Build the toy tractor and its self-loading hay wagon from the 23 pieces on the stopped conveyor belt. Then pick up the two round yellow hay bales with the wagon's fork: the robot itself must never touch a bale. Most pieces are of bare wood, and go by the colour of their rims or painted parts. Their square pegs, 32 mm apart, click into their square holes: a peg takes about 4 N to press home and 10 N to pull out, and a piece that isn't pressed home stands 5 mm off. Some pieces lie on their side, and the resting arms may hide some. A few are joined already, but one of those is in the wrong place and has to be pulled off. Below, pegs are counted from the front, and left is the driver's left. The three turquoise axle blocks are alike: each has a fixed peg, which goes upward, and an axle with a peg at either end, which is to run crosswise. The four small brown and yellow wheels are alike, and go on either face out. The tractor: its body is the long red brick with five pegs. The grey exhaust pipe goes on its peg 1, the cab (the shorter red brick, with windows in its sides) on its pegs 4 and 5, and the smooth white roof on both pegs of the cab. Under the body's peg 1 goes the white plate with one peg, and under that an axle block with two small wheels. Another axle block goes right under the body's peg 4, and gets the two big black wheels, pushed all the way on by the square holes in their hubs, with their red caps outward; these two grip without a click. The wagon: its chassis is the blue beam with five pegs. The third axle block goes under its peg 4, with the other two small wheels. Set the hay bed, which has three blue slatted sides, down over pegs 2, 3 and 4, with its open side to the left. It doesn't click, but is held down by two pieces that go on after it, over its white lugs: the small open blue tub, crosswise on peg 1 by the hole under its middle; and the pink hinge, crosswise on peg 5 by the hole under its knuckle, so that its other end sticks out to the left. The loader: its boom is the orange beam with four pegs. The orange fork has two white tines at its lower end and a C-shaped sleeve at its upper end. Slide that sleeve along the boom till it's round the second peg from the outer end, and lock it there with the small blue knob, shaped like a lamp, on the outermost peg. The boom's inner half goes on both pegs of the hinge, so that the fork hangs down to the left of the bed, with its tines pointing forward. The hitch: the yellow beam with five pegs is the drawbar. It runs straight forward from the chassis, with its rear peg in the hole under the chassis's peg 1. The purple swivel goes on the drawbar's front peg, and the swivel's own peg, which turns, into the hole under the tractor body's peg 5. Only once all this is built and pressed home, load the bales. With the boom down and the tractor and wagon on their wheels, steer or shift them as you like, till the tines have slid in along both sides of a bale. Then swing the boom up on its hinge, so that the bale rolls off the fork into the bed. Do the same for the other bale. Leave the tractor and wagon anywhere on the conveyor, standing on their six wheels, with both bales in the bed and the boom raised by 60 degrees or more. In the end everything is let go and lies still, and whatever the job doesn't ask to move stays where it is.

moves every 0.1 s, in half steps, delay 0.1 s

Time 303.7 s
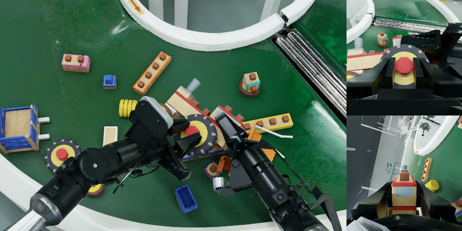C563 R527708354450508586531595509031 L514697341575544549441513579024

R502504502501500494490 L498508498
R505508503499500494490 L496506499
R505514503496502493490 L496502501498498498490
R507518505496502493490 L496498501
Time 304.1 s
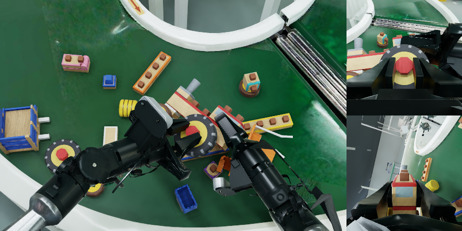C563 R527708354450508586532594509031 L514697341575544549441513580024

R509524504494502491490 L495496503499496496490
R511528506494504489490 L495492505
R513530505492504489490 L493490506
R511530506494504489490 L493492506
R511530506494504489490 L495492505
R511530506494502489490 L495492505
R511528506494502489490 L495492505
R511528506492504489490 L495492505
R509530504492502489490 L495492503
R509528504494502491490 L496492503
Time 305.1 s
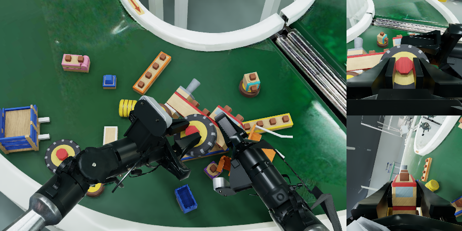C563 R527708354450509586532594509031 L514697341575544549440514579024

R509526502494502491490 L496492503
R509526502494502491490 L498494500
R509526502494502493490 L498494500
R509524502494502493490 L500494500
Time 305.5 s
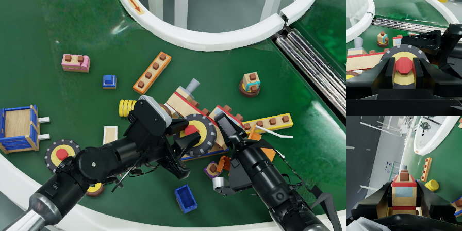C563 R527708354450509586533594509031 L514697341575544549440515579024

R509522502495502495490 L500492500
R509520502495502495490 L500492500
R509518502495502497490 L498492500
R509518502495502497490 L498492500
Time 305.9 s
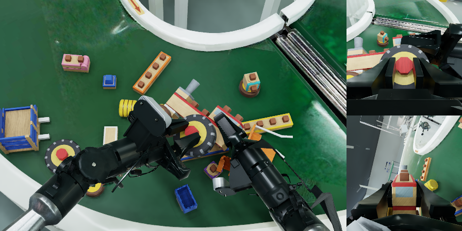C563 R527708354449510586533594509031 L514697341575544549440515579024

R506514501 L500492500
R506512501 L500492500
R504510501 L498492500
R504508501 L498494502
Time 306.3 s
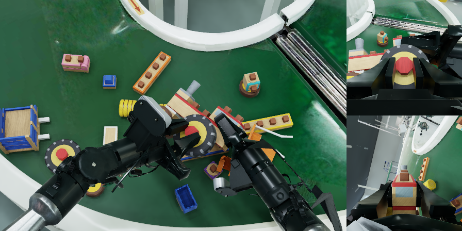C563 R527709354450511586535593508031 L514697341575544549440515579024

R502504500 L500494500
R496492499
R489472498507498507490 L500508502
R489470498508498509490 L498508502
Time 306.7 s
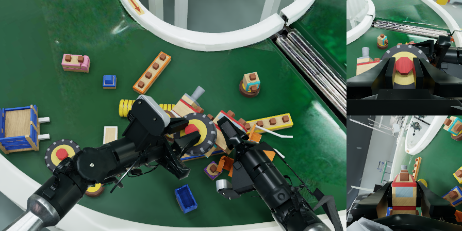C563 R529714354452517586539592503031 L514695341576543549440515579024

R489472498507498507490 L498508502
R491476498505498505490 L500508502
R494482499 L500508502
R496486501 L500508502
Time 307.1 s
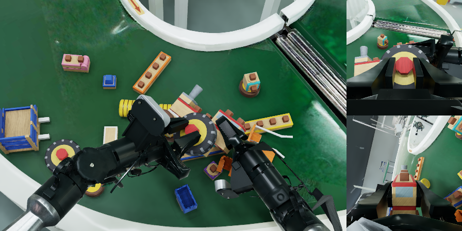C563 R528712354451515586537593505031 L514695341576543549440515579024

R498490502 L500508502
R500496500 L500506500
hold
hold
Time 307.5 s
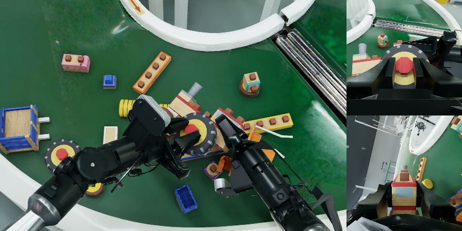C563 R528711354451513586536593506031 L514695341576543549440515579024

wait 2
R489472496507498507490 L503518493498504502490
R480444494515494513490 L507536484499508504490
R476432493519494514490 L509542482497508505490
R473420489522492518490 L508548480495508505490
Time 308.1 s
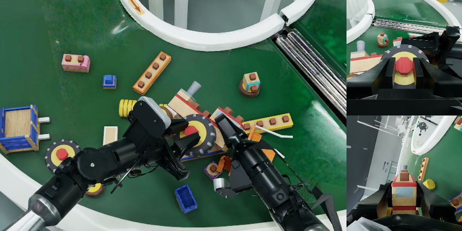C563 R528710354450512586535593508031 L514697341576543549441513580024

R469404486525490521490 L509554476493510507490
R466394483527490523490 L511560473491512508490
R465388481528488525490 L510562471489512508490
R465386481530488525490 L512564471488512509490
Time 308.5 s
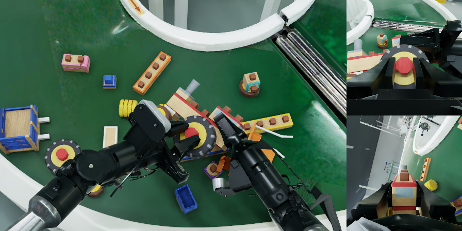C563 R527708354450510586534594509031 L514698340576542549442511581024

R465386481530488525490 L512564469486512509490
R465386481530488525490 L510564471477508509490
R465386481530488525490 L509566474469504506490
R465386481530488525490 L511564475470512512490
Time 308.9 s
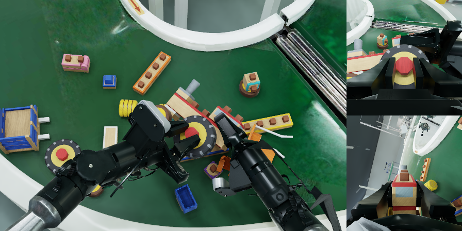C563 R527708354450510586534594509031 L514698341576542549441513580024

R465386481530488525490 L513564475473522520490
R467388480529488523490 L516568468477516525490
R467394480529488521490 L517576462475504528490
R467398480528488519490 L514582460476500523490
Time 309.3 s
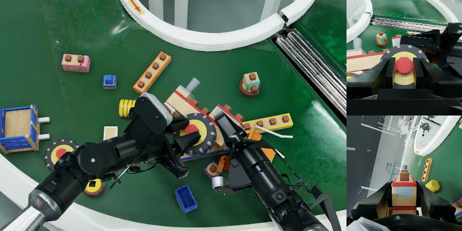C563 R527707354450508586531595509031 L514696341575546547442513580024

R470404482526490517490 L514582458485510517490
R470404482528490517490 L516582458496518511490
R472406481528490515490 L514584460493514504490
R470410482526488515490 L511584465485504497490
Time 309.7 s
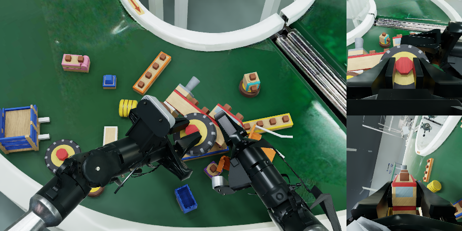C563 R527706354450507586531595509031 L514695341574545551440509579024

R470410482526488517490 L514582467476508505490
R470410482524488518490 L516582468472516514490
R469412480524488518490 L516582468475518517490
R469414480524488518490 L515584466475518517490
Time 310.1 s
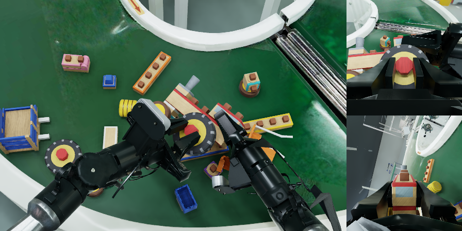C563 R527706354450507586531594511031 L514695341575542552439511578024

R471414479524490516490 L515586466477516515490
R471414479524490516490 L515586466477514515490
R471416479524490516490 L518588468477514515490
R471416479524490516490 L517588466476514513490
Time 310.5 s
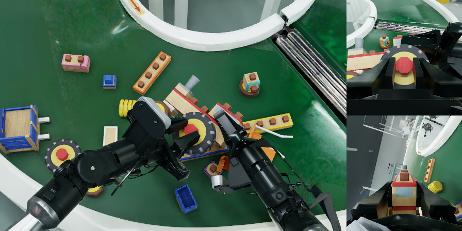C563 R526705354450507586530595510031 L513695341575542551440511579024

R471416479524488516490 L515588466476514513490
R471416479524488516490 L515588466476514513490
R469412480526488515490 L517590466479516515490
R469406478526488517490 L517592464482518514490
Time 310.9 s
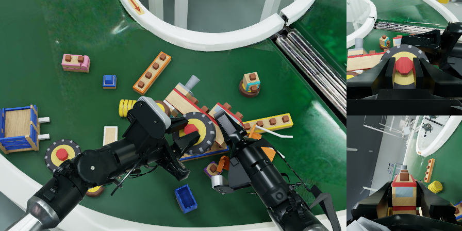C563 R526705354450507587530595510031 L513695341575542551440511579024

R469408478526488517490 L519594461477512517490
R469410478526488517490 L519596461470508521490
R478438484519490510490 L514578470472506514490
R485464489511494506490 L510562480481508508490
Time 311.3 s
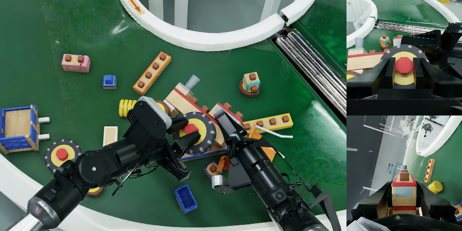C563 R526705354450507587530595510031 L514695341574543551439511579024

R493480493508496500490 L509550484487508505490
R495492497506496499490 L508544488488508502490
R500506498501498496490 L506538491488506500490
R502516500499498494490 L505534493490504502490
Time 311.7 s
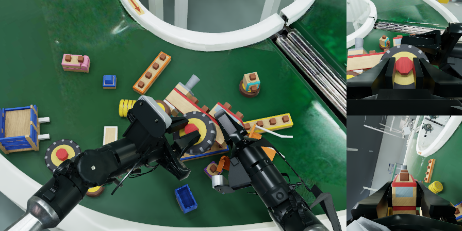C563 R527705354450506586530595510031 L514694341575543551440511579024

R504522499496500493490 L503528495490502502490
R506528501494500493490 L504524497490500502490
R508532500494500491490 L502522498492500500490
R511538502492502491490 L502518500494500499490
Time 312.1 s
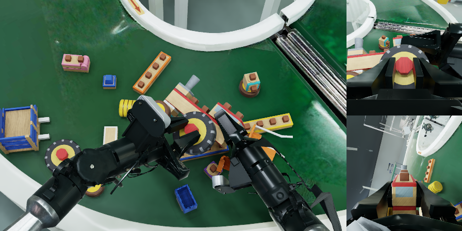C563 R527705354450507586531594511031 L514694341575542550440512579024

R513542503492502489490 L502514500
R515546503490502490490 L500512502
R515552503487504488490 L500508502496498499490
R515552503488504490490 L502508500
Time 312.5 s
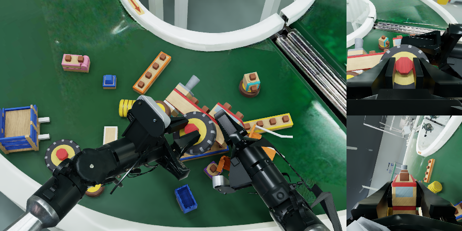C563 R527705354450507586532594511031 L514694341576542550440512579024

R515550503488504490490 L502510500
R515550503488504490490 L500510502
R515550503488504490490 L500510502
R515550503488504490490 L500510502
R515550503488504490490 L500508502
R513546503490502490490 L500508502
R511542502492502491490 L500504502
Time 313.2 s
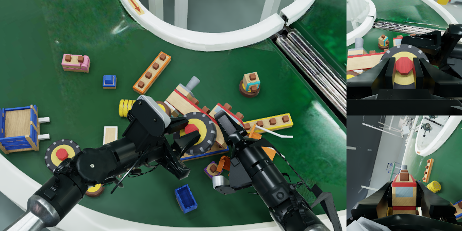C563 R527706354450508586532594510031 L514695341575542550440514579024

R510536500493502493490
R508528500494502493490 L500496500
R508522500495502495490 L498490500
R509520502497502495490 L498490500
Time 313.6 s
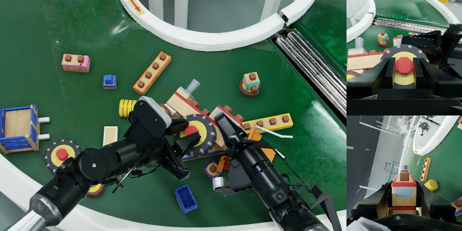C563 R527708354450510586533594509031 L514697341575544549440515578024

R507518503497502495490 L500490500
R506516501 L500490498
R506516501 L500490498
R506516501 L500490500
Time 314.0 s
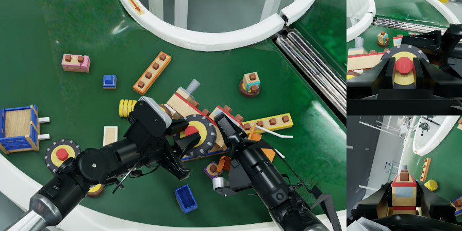C563 R527708354450510586534594509031 L514697341575544549440515578024

R506514501 L500490500
R505512503 L500490500
R505510503 L500490500
R504510501 L500490500
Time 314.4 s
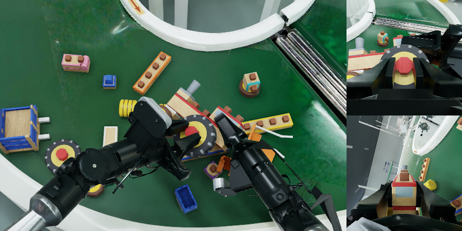C563 R527709354450511586535593509031 L514697341575544549440515578024

R502506502 L500490500
R502504502 L500492500
L500496500
R489472498506496507490 L502512500
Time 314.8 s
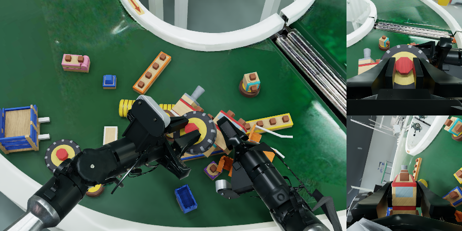C563 R529715354452517586539592503031 L514694341575541551439513578024

R487458499510496510490 L502516498495502503490
R487460499508496511490 L502516498
R490464500509498506490 L502514498
R492472500507498505490 L504512497
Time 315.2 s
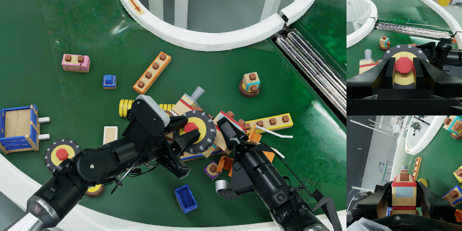C563 R529714354452516586537593504031 L514694341575542551439513578024

R494484499 L504510497
R496494501 L502506498
R498500500
hold
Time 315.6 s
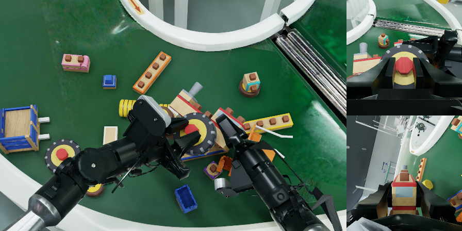C563 R528711354451513586536593507031 L514696341575543550440514579024

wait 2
R491474496507498507490 L503518493496506503490
R480444492515494511490 L506536489491510506490
R474426491520492516490 L509546484489514506490
R470408486522492520490 L510554481485514507490
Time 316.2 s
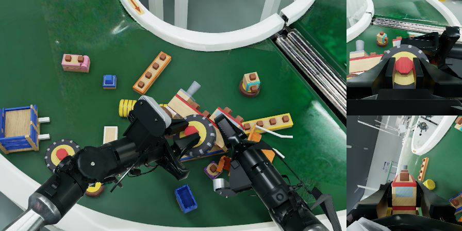C563 R527710354450511586535593508031 L514697341576545548441514580024

R468390482527490523490 L510560478483516508490
R465376481530488526490 L511568475482516510490
R465370479532488528490 L511568475482516510490
R467372480532488528490 L514570470477506519490
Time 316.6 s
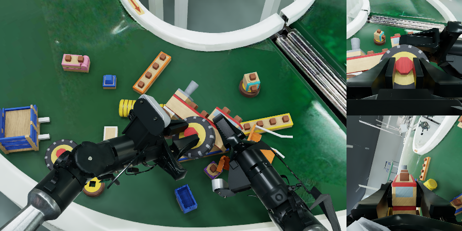C563 R526709353449510586534594509031 L514698341577546544445515582024

R467374480532488526490 L517574466473496526490
R467374480532488526490 L519574461484502524490
R467374480532488526490 L518576458498512521490
R467374480532488526490 L516576458502510510490
